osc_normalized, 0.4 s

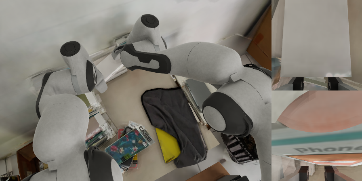R 763 -117 95, 21 24 -95, 7 -97 -23, 21. L 711 94 98, 3 -8 -100, -94 -35 0, 33. Camera 250 89 962, 35 -17 -92, -43 -90 0

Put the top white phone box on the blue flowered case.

[0.003, -0.002, 0.004, 0.000, 0.000, 0.000, 0.45, 0.000, 0.000, 0.003, 0.000, 0.000, 0.000, 0.15]
